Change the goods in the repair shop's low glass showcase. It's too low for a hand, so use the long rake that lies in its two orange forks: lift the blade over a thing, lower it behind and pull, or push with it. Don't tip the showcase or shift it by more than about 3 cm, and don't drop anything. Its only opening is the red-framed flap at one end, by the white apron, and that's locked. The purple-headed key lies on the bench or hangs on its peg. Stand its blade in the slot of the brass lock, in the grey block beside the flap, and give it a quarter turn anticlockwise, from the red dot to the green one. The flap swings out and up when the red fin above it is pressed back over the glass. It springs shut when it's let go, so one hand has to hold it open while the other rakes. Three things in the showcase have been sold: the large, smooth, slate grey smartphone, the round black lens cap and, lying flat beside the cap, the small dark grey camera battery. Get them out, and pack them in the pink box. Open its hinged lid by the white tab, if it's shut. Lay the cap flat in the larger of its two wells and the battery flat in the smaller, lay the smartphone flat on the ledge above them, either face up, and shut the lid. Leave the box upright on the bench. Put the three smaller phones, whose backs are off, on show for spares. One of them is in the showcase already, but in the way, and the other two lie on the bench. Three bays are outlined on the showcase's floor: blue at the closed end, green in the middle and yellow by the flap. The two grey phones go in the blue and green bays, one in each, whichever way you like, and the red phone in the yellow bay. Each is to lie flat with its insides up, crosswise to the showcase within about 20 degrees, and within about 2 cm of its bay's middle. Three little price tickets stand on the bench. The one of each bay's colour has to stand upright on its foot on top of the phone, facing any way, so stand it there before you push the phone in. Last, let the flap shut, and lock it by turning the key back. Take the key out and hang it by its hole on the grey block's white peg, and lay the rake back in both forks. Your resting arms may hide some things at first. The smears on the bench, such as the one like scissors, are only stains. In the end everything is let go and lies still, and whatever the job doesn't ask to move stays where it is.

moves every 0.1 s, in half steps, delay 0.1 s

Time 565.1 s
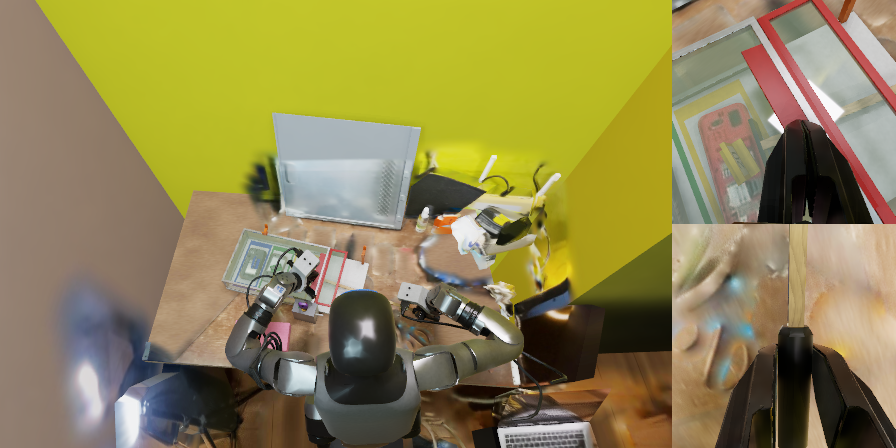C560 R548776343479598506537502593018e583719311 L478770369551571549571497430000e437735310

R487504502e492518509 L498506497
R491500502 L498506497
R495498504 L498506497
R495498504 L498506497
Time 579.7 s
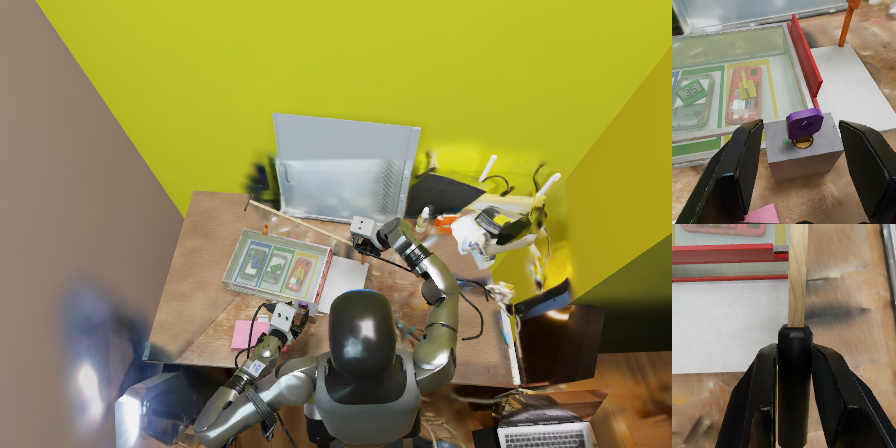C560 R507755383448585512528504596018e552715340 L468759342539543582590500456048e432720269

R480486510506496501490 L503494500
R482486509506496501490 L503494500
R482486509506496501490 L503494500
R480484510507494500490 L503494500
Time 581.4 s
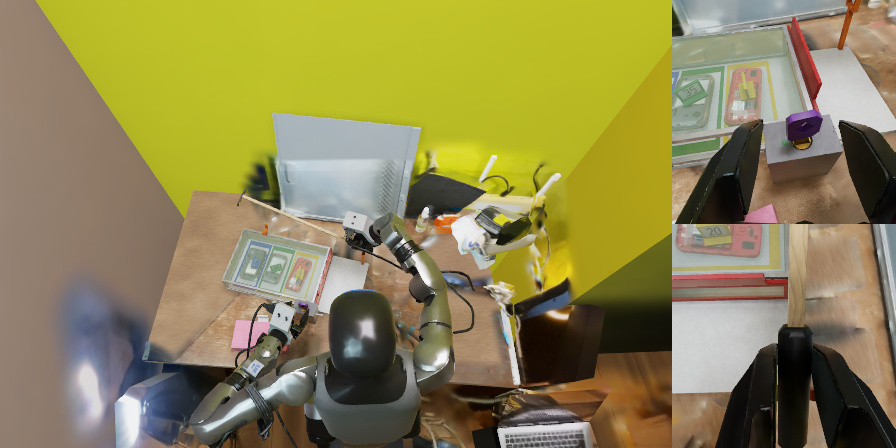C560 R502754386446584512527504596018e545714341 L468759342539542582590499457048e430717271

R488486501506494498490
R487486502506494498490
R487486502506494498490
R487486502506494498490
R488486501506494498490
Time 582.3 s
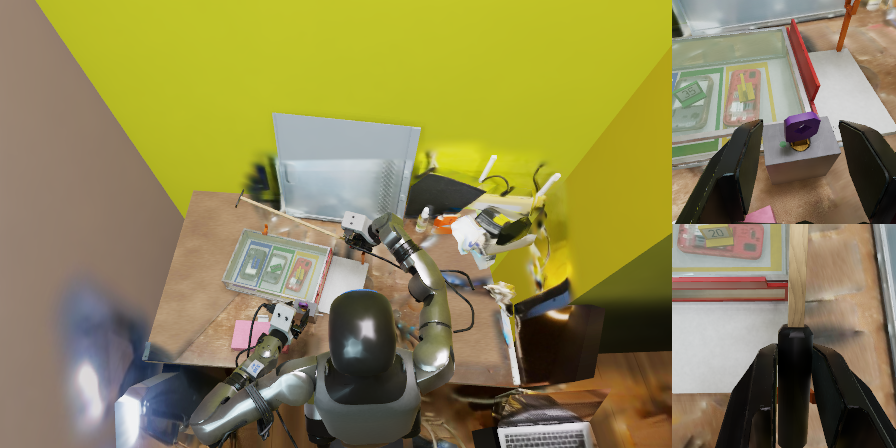C560 R502754386447584512526503596018e544713341 L469758342540541582590499457048e430717271

R494492502
R494492502
R494492502
R494492502
R494492502
R494492502
R496494501
R496496501
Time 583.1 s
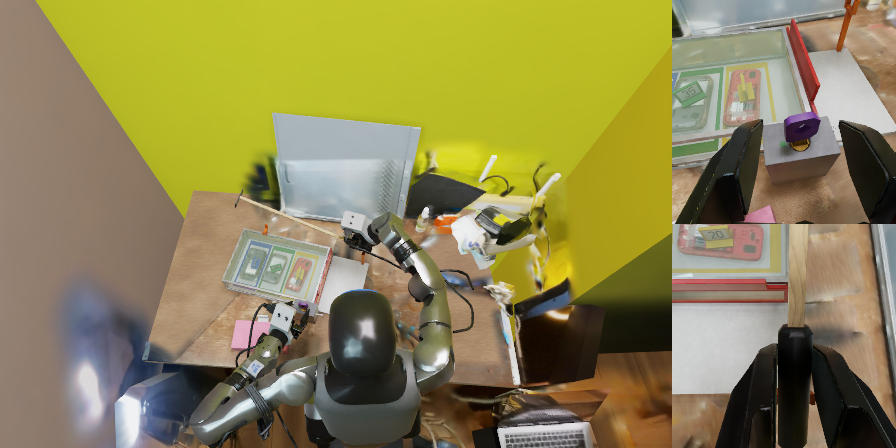C560 R501753387447584512526502597018e544713341 L469758342540541582590499457048e430717271

R497498500
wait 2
R498504501501498502506
R500510500
R500514500
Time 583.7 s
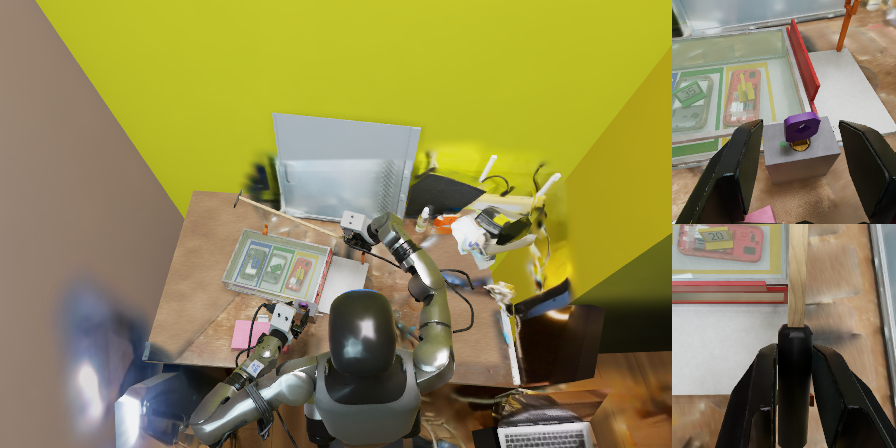C560 R501753387446584512525502597018e544713341 L469758342540541582590499457048e430717271

R502518499
R500518500
R502520499499498498500
R502520499
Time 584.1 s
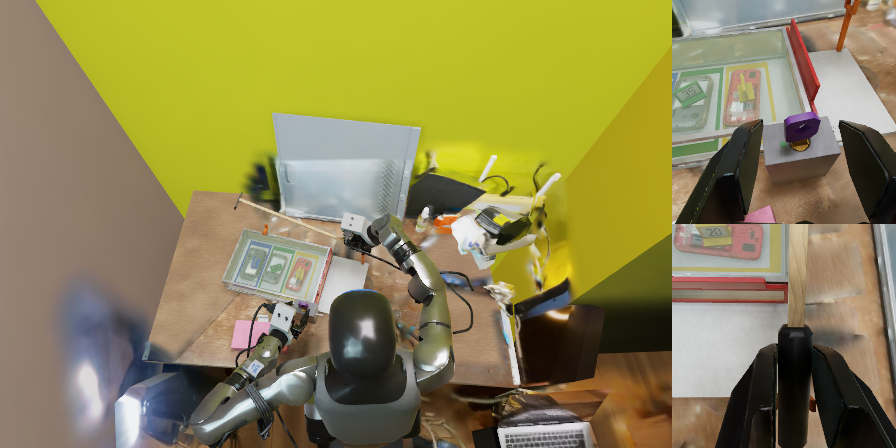C560 R501756387446583513525501597018e544714341 L469758342540541582590499457048e430717271

R502522499
R502520499
R502518499
R503516498
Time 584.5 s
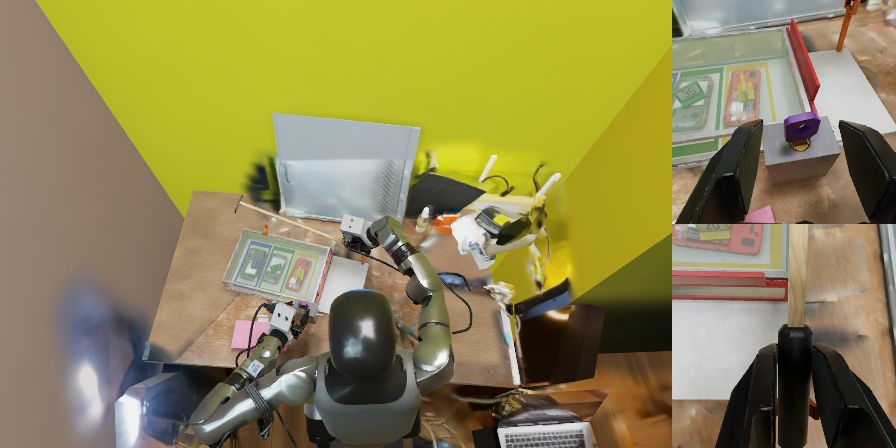C560 R501758387446583512524501597018e543715341 L469758342540541582590499457048e430717271

R503516498
R502514499
R502514499
R502514499
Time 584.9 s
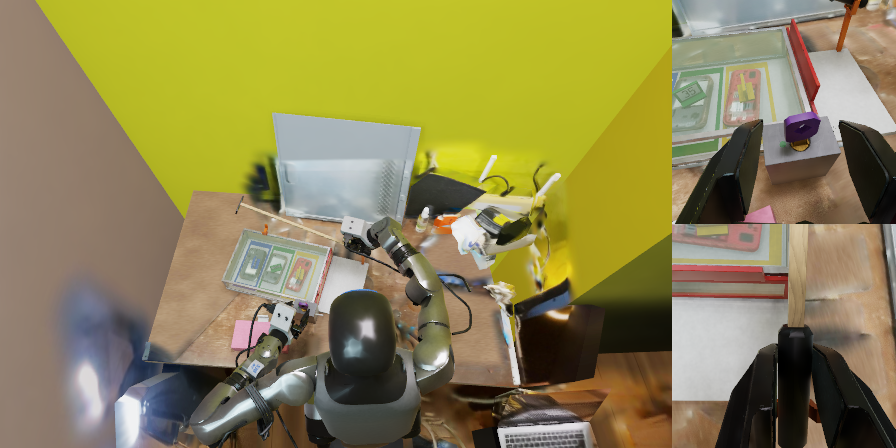C560 R501760387446583512524501597018e543716341 L469758342540541582590499457048e430717271

R502514499
R500516497
R502518496
R502520496
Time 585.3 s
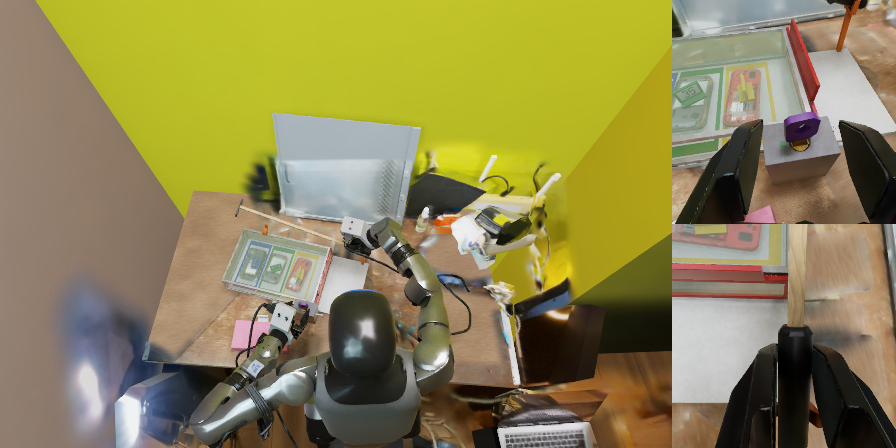C560 R501761387446583512524501597018e542716341 L469758342540541582590499457048e430717271

R503522498
R505522496
R506520495
R506516495
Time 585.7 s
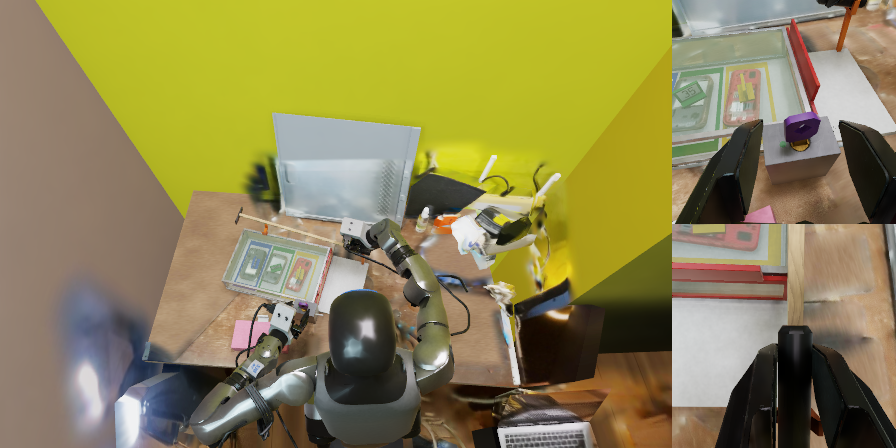C560 R500762387445583513523501597018e542717341 L469758342540541582590499457048e430717271

R506516495
R506516495
R506514495
R506514495
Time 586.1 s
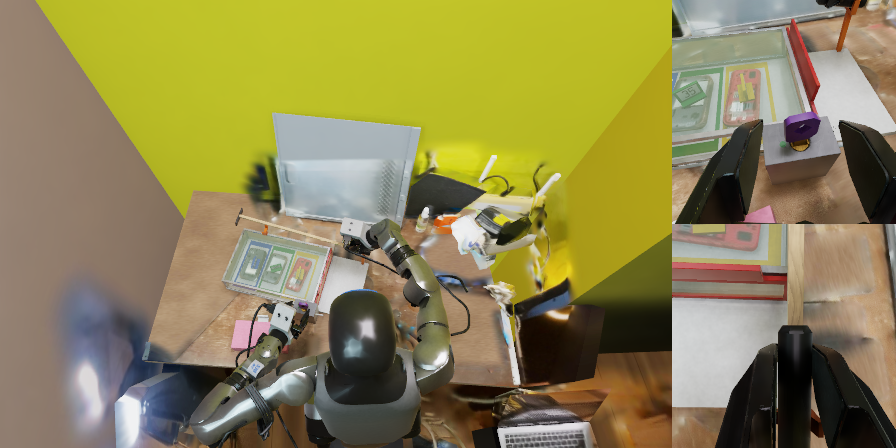C560 R500762387445583513523500597018e542717341 L469758342540541582590499457048e430717271

R506514495
R506514495
R506514495
R506514495
R506514495
R506514495
R506514495
R506510495
R505508496
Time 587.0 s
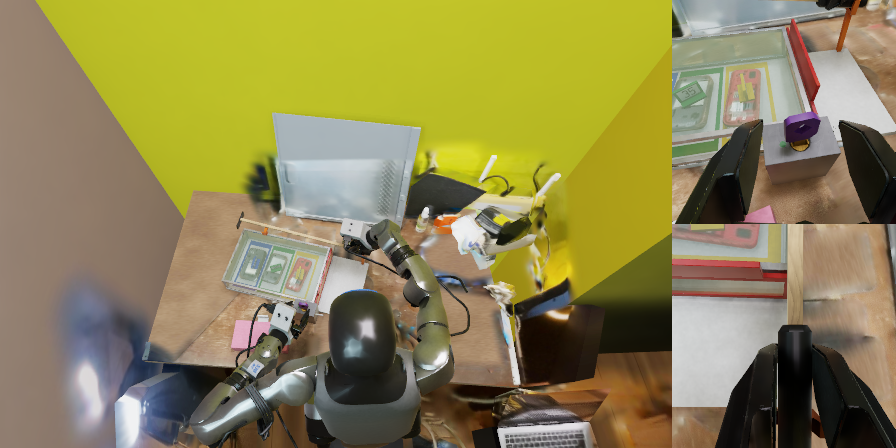C560 R500763387446583513523500597018e542717341 L469758342540541582590499457048e430717271

R505508496
R505508496
R505508496
R505508496
R505508496
R505508496
R503506498
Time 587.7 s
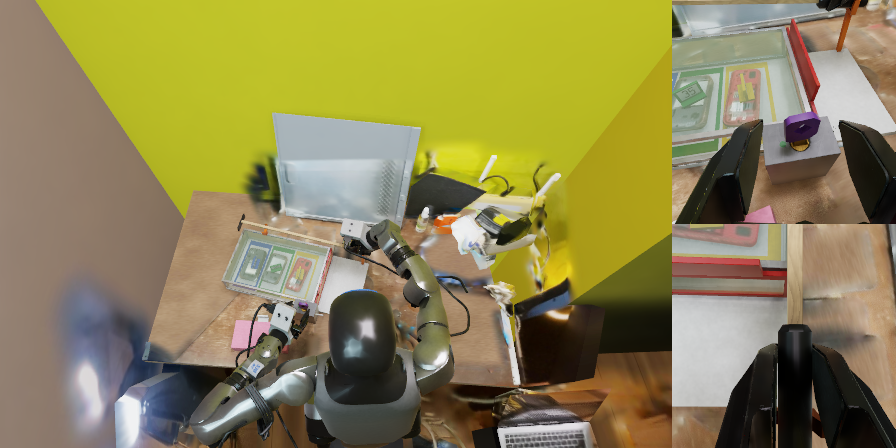C560 R501763387446583513524501597018e542717341 L469758342540541582590499457048e430717271

R503504498
R503504498
R503504498
R503506498
R503506498
R503508498
R503510498
R503510498
R503512498
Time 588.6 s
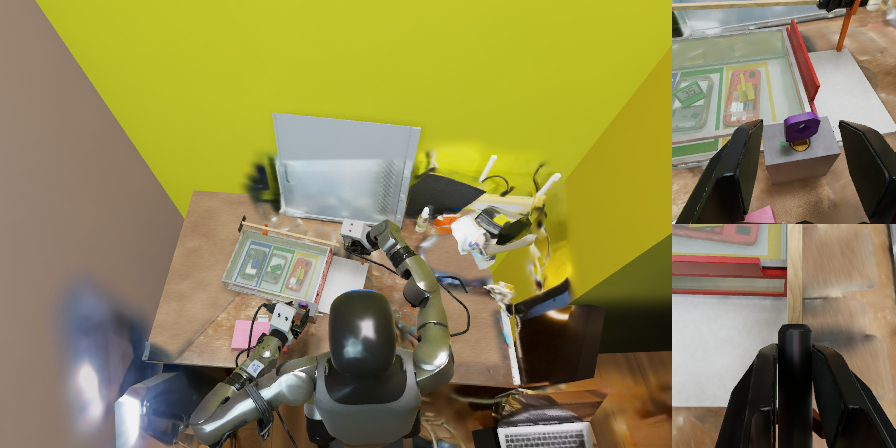C560 R501763387446583513524501597018e542718341 L469758342540541582590499457048e430717271

R502510496
R505512496
R502510496
R503508498
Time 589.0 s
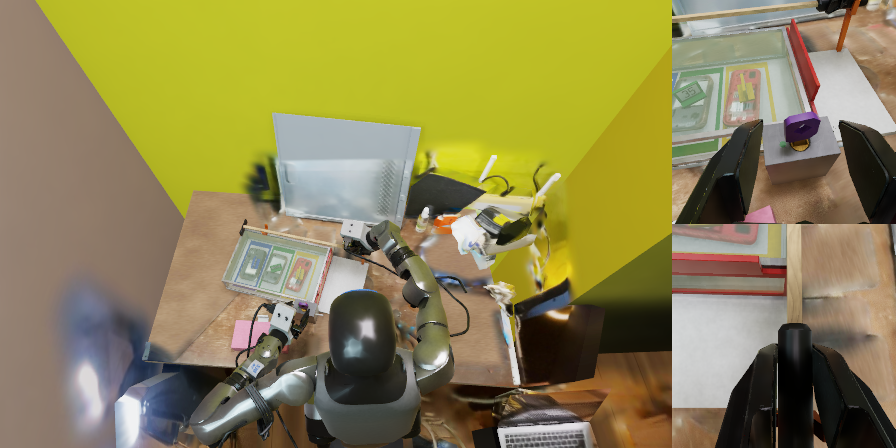C560 R501764387446583513524501597018e541718340 L469758342540541582590499457048e430717271

R505508496
R502508496
R502508496
R505508496
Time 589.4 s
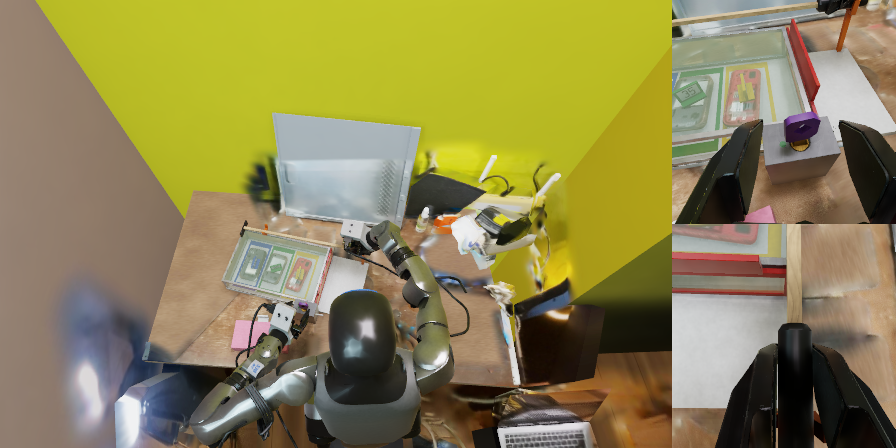C560 R501764387446583513523501597018e541718340 L469758342540541582590499457048e430717271

R505508496
R503508498
R502504496497500500520 L502508503
R502502499499500498520 L506516508
R497494500501498502512 L506526511
R496490501 L504532509
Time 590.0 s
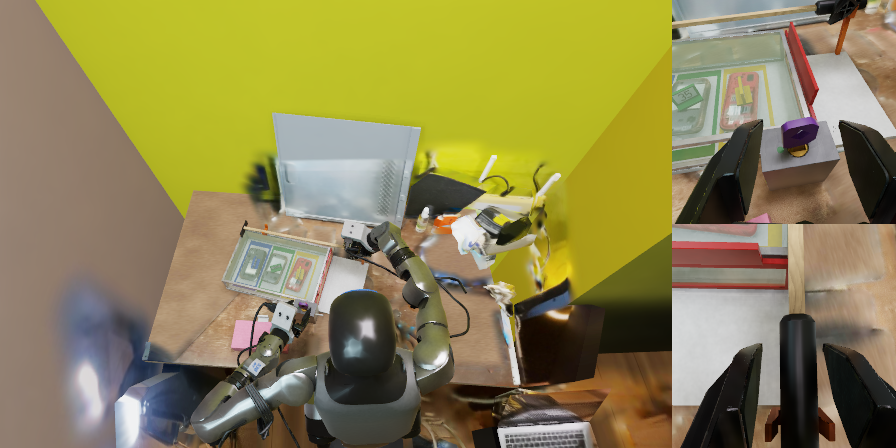C560 R501766387447584512525502597037e541718340 L470759343541540582590498457048e430719272

R494490502 L505532506
R496490501 L505532506
R500480500 L502522503498498501460
R502468499 L500514500498498501460
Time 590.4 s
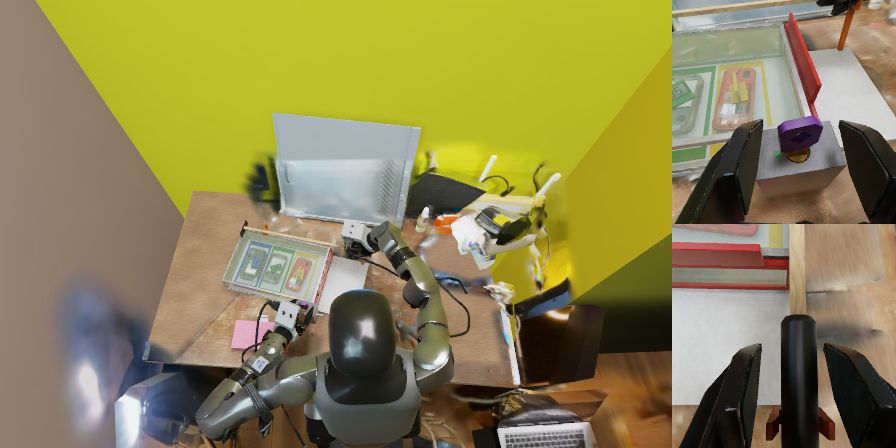C560 R501765386447584512524501597037e542718340 L471763345540540582590498457041e431724274

R502462496 L498508497498498501467
R497460492 L499506498498500501475
R497458492 L499506498500500503475
R497458492 L499506498500500503475
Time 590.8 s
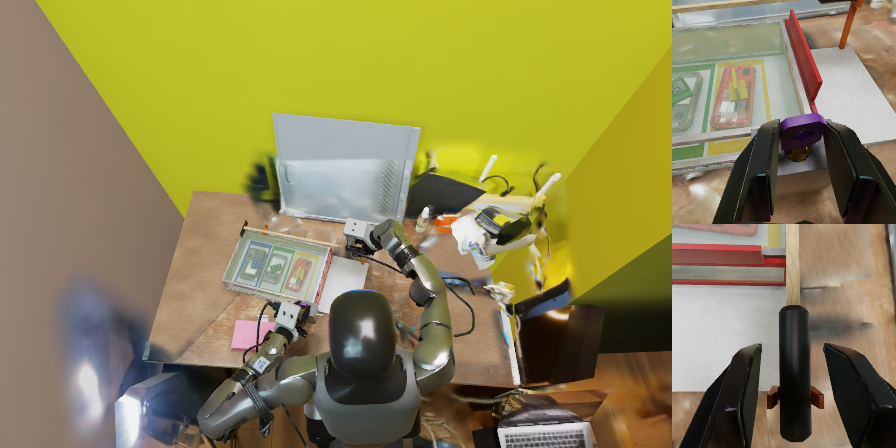C560 R504761386448585512525501597037e546717340 L471764345540540583591497458026e431725274

R491464484502494509500 L499506498e495494506
R485474474502490513500 L497506500e496494508
R482482469503488518500 L499506498
R480482467502488519500 L497506500
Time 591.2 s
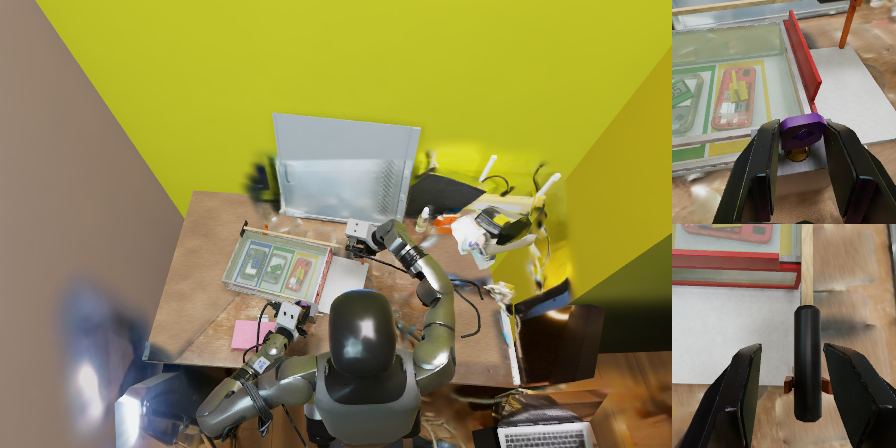C560 R504758383445583510522502598037e550717340 L471764345540540583590499457026e431724274

R479480468502488519500 L497506500
R480480467503488518500 L497506500
R482482469504488519500 L497506500
R482480469504486519500 L497506500
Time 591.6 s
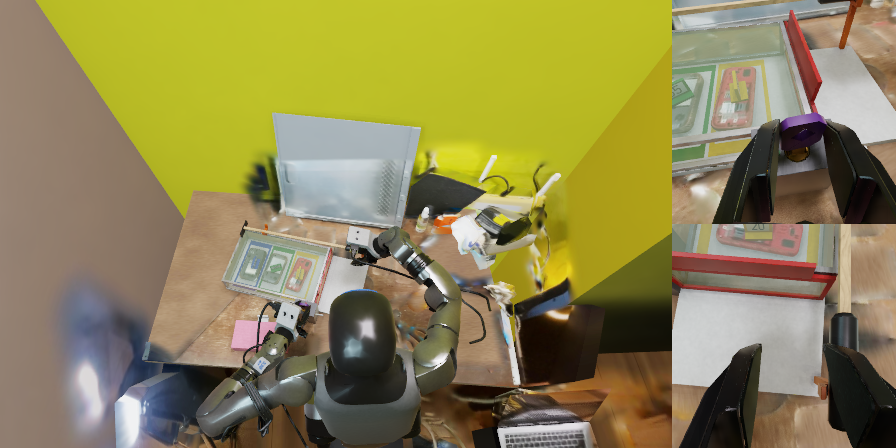C560 R502758376438578507515504599037e555720337 L471764345540540583590499457026e431724274

R482478469504486519500 L497506500
R483478470504488519500 L497506500
R483478470504488519506 L497506500
R483478470504488519506 L497506500
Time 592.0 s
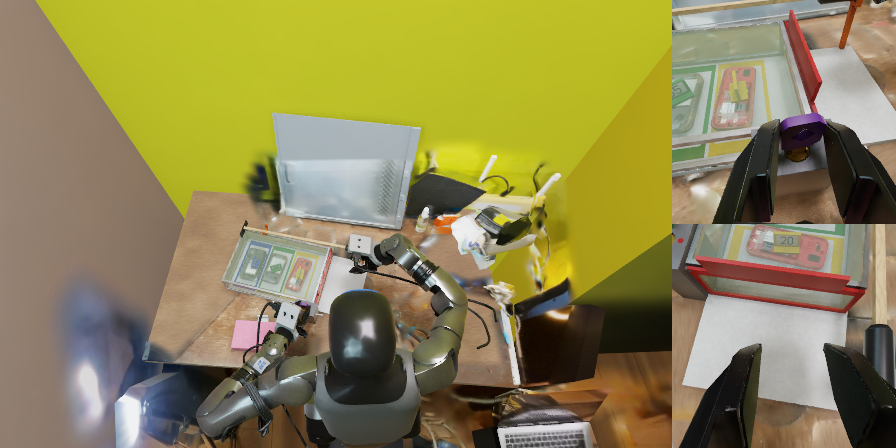C560 R501757371432573502508505600038e559723335 L471764345540540583590499457026e431724274

R484480472503488518500 L497506500
R486480475503490518500 L497506500
R487480480504492515500 L497506500
R488480481504492515500 L497506500
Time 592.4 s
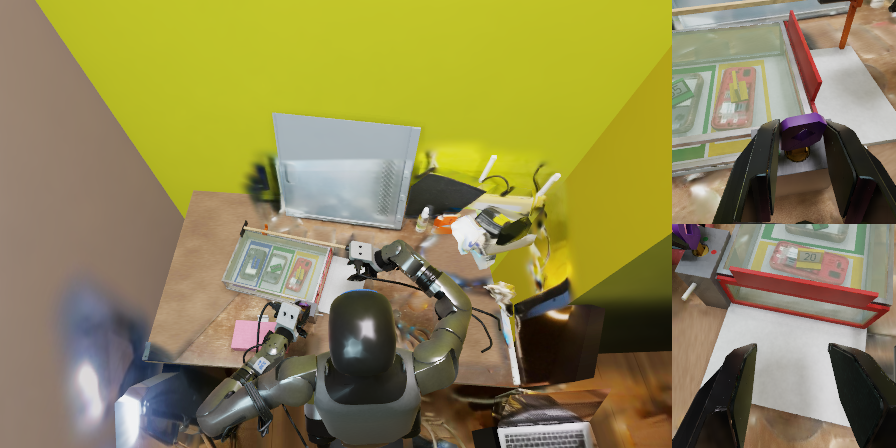C560 R499756366426567498502505600042e561726333 L471764345540540583590499457026e431724275

R489482486504494512500 L497506500e496492508
R492484486504494512500 L497504500e496492508
R492484486503494510500 L499506498
R492484486503494510500 L497504500
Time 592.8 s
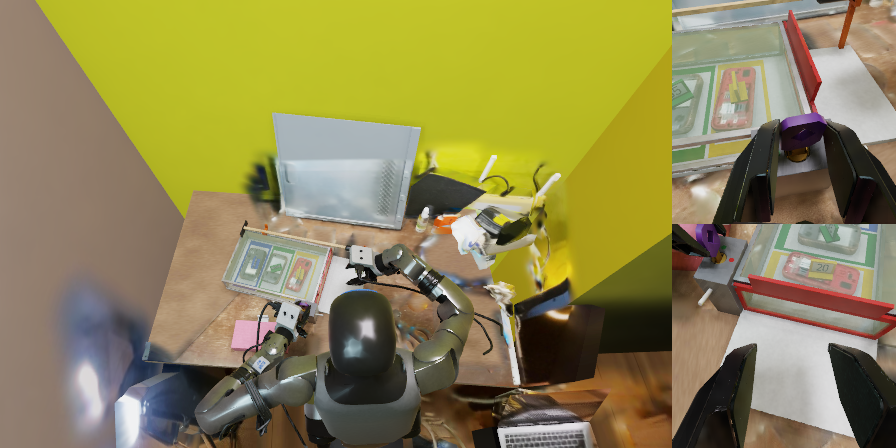C560 R498756362423564496498504600042e563727331 L471764345540540583590499457026e430723275

R492482489503494510500 L497506500
R493484490503496510500 L497504500
R493484490503496510500 L499504498
R494486489502496509500 L499506498
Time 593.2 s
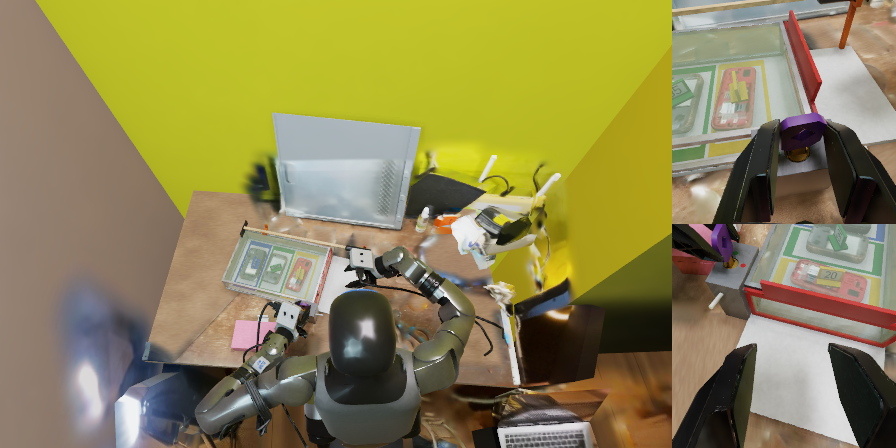C560 R498756360421562494496504600042e563728330 L471764345540540583590499457026e430723275

R494484492502496509500 L497506500
R494484492502496509500 L497504500
R494486492503496510500 L499506498
R496486491503496510500e501512492 L497504500
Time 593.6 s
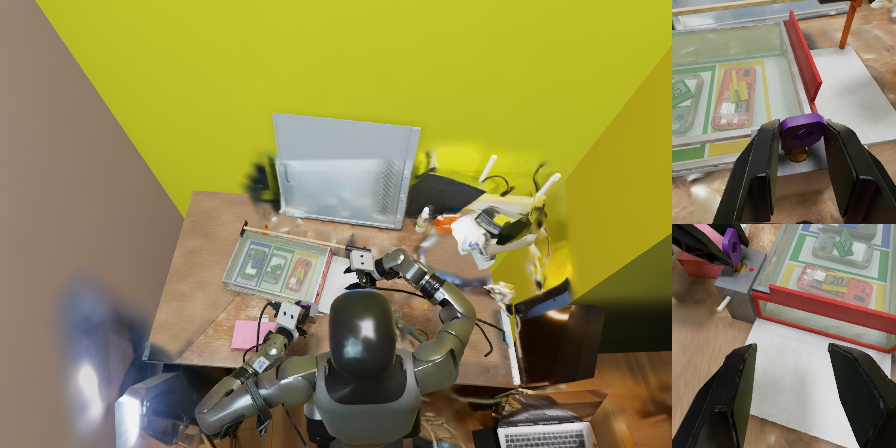C560 R497755359420560493494503600042e564729329 L471764345540540583590499457026e430723275

R496486491502496509500 L499504498
R494484492503496508500 L499506498
R494486492503496508500 L499506498
R493488490503496508500 L499504498e496494508
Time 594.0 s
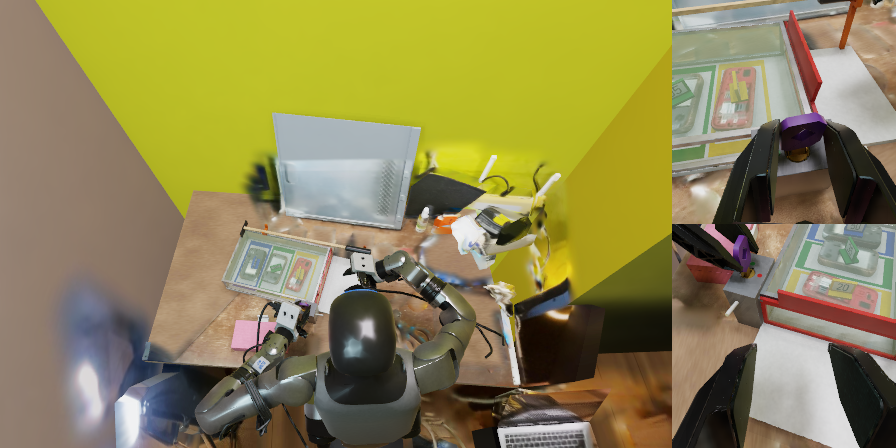C560 R497755357418557492492503600042e564730328 L471764345540540583590499457026e430723275

R494488495503496508500 L499504498e496494508
R496486498502498506500 L497506500
R497488500 L497506500
R497490500 L497506500
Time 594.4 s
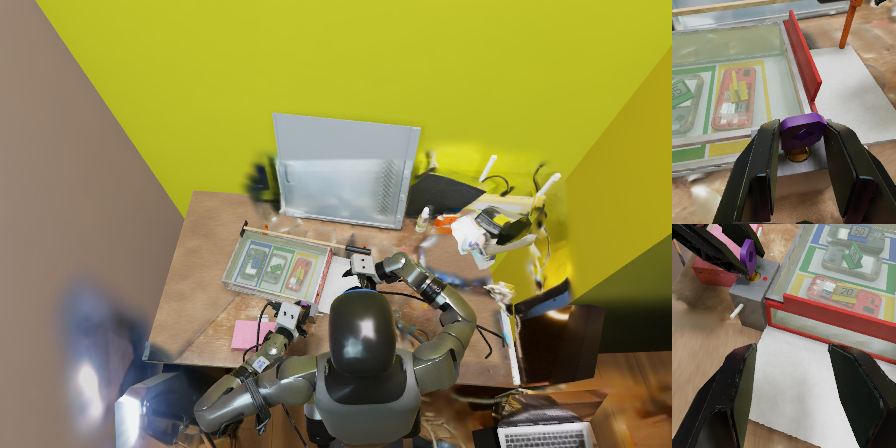C560 R496755356418556491491503600042e564731327 L471764345540540583590499457026e430722276

R497490500 L497504500
R497488500 L497506500
R497488500 L497506500
R498490501 L499504498
R497490502 L497504500
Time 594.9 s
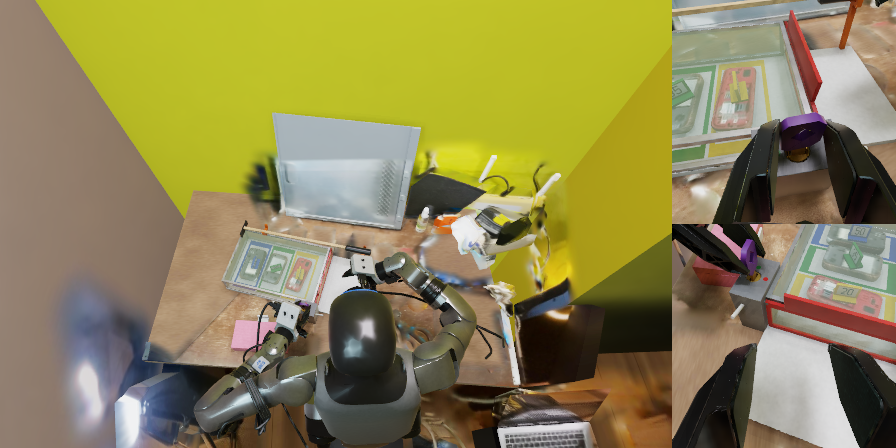C560 R496755356418556491491503600042e564731327 L471764345540540583590499457026e430723276

R497490502 L497506500
R498490501 L499506498
R498490501 L499506498
R498490501 L499504498
R497490502 L499506498
R498490501 L499504498
R498490501 L499504498
R498490501 L499504498
R498490501 L499504498
R497490502 L499506498
R498490501 L499504498
R497494500 L499504498
R499494498 L499504498
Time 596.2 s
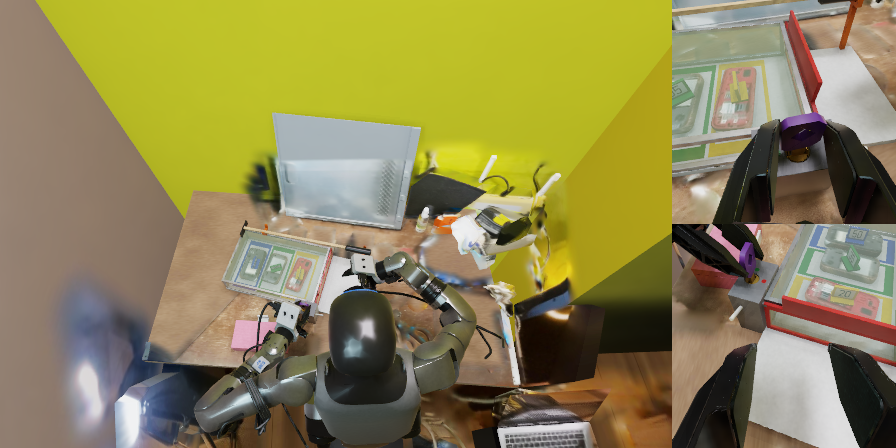C560 R496754356417555491491502600042e564731327 L471764345540540583591499458026e430723276

R499494498 L499504498
R499494498 L499504498
R500496500 L499504498
L499504498
L499502498497516500490
L502498499496532498490
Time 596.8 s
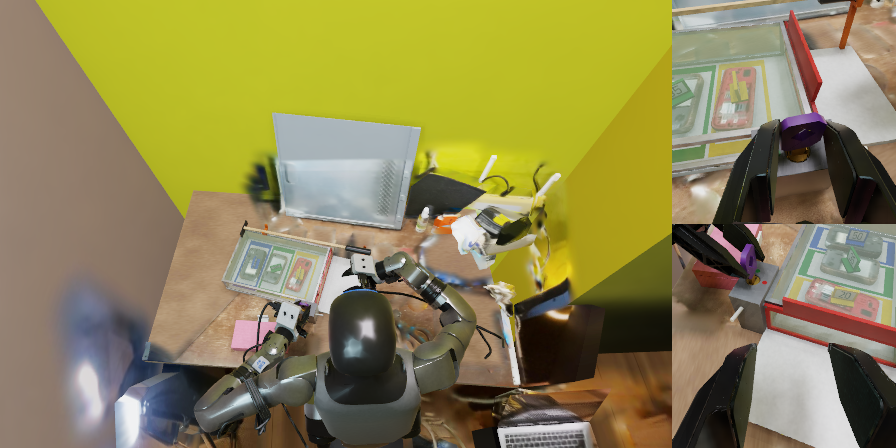C560 R496754356417555491491502600042e564731327 L471764345540540582590499456026e429722277

L503496500498542497490
L502498499499542496490
L502498499500542497490
L500498497502544499490
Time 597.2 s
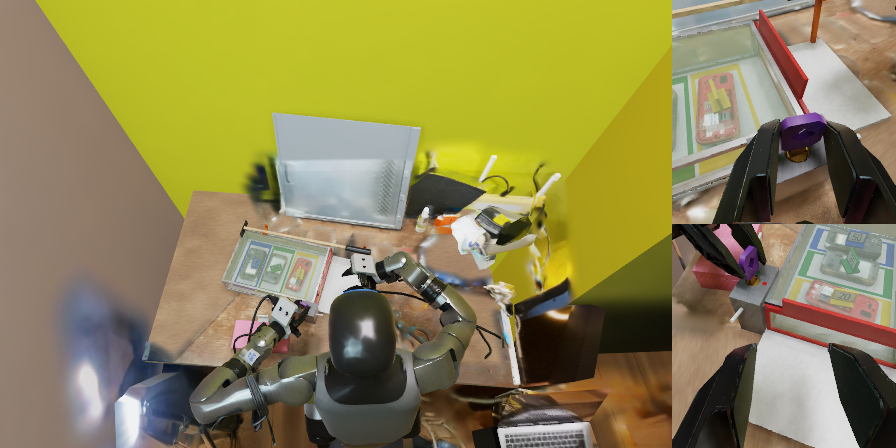C560 R496753356417555491491502600042e564731327 L471764344559541570577497437026e428718280

L500498497500544500490
L500498497500544497490
L500498497500544497490e503524520
L500500497500544497490
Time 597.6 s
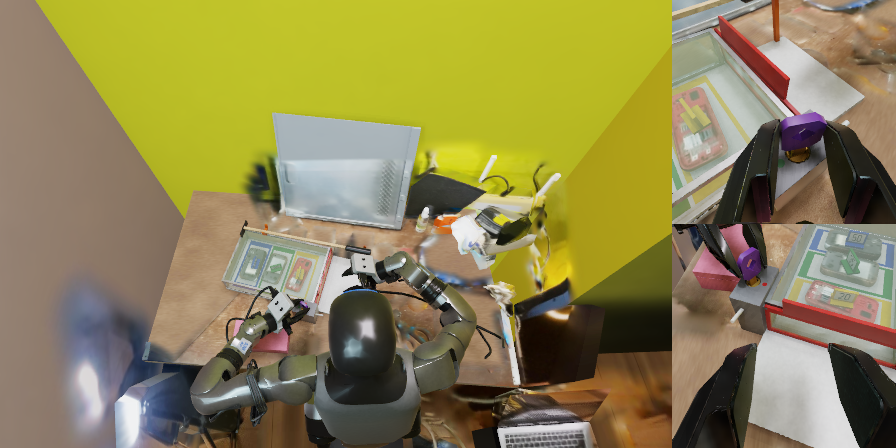C560 R496753356417554491491502600042e564731327 L471764344576541551557496418026e427719285

L500498497503544500490
L499498496503544500490
L499500496502544499490
L500498497502546499490
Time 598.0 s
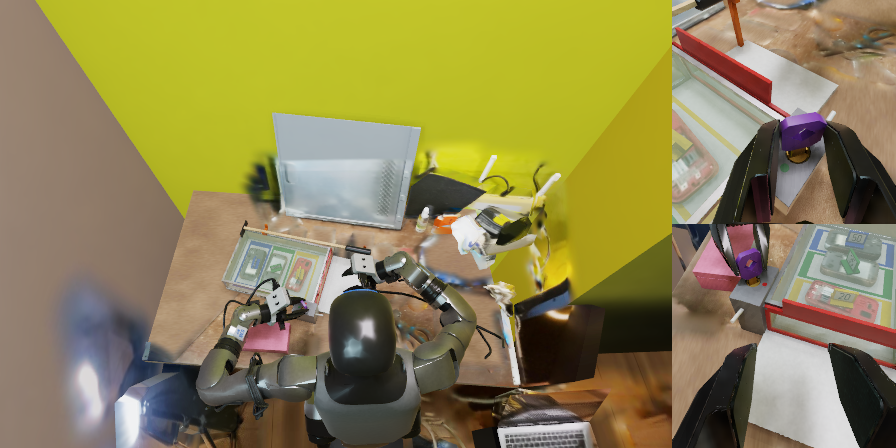C560 R496753356417554491491502600042e564731327 L471764343587541528533495406026e428725290

L500498497504546499490
L500498497504544499490
L499498496504544499490
L500498497504544499490
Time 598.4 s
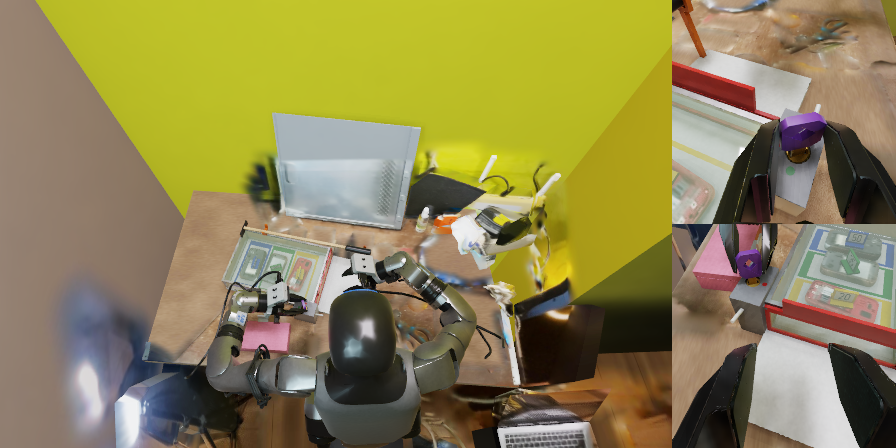C560 R496753356417554491491502600042e564731327 L471764343591541503506494400026e431730298

L500498497503546498490
L500498497503546498490
L500498497504530499490
L502498499505512496490
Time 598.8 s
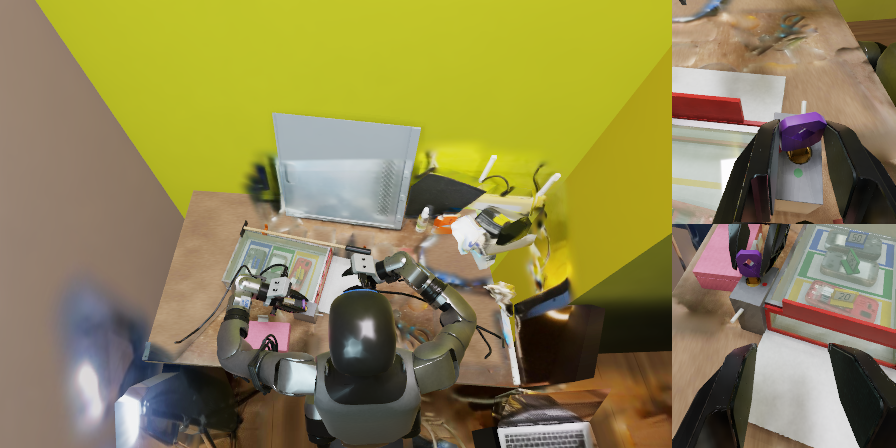C560 R496753356417554491491502600042e564731327 L471763343589541481482494402026e434732308

hold
L501496502
L501496502
L501496502
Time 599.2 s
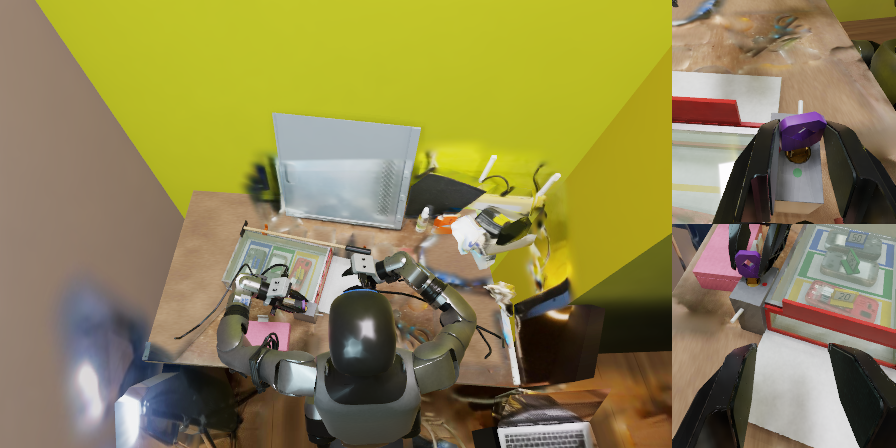C560 R496753356417554491491502600042e564731327 L470764342589540477478495403026e434730310

L502496503
L501496502
L501496502
L502496503
L502496503
L501496502
L501496502
L502496503
L502496503
L501496502
L501496502
L502496503
L502496503
L501496502
L501496502
L502496503
L501496502
L501496502
L502496503
L502496503502502499525
L501496502502502499525
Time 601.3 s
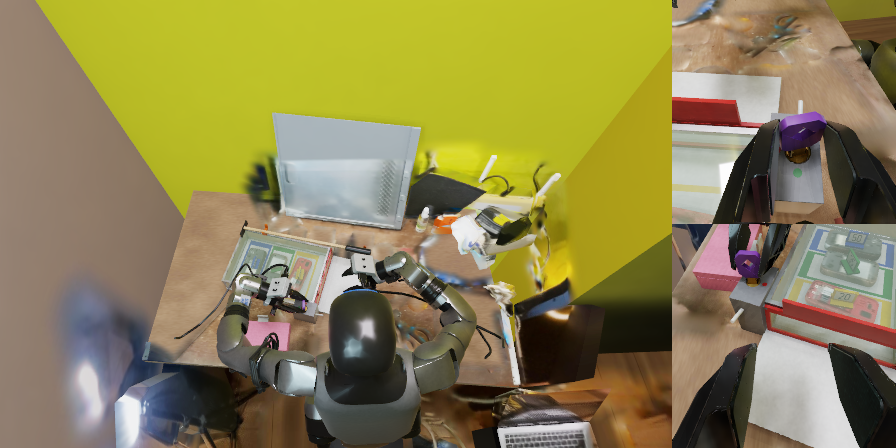C560 R496753356417554491491502600042e564731327 L471764342589540477477495403028e434730310

L501496504504502499520
L500494507
L500494507
L500494507
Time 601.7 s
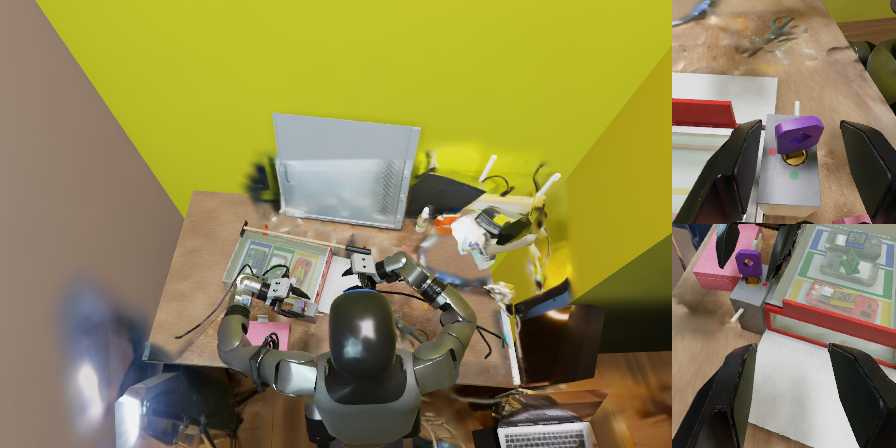C560 R496753356417554491491502600042e564731327 L471764342589539476476494403049e434730310

L499494506
L498494507
L499494508
L499494508
L499494508
L490486510
L481478512507498502500
L480472513506496501500
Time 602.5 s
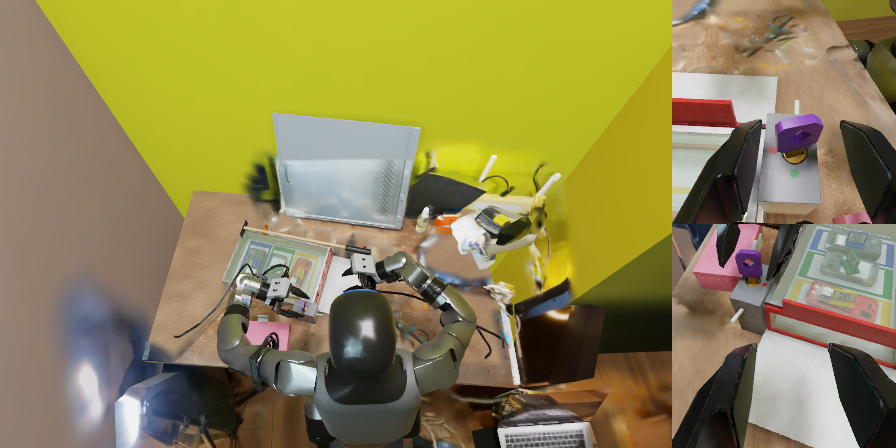C560 R496753356417554491491502600042e564731327 L470763342588540476476494403049e434729310

L480474510507494502500
L480470513510494503500
L482472513510494503500
L478476511508488504500
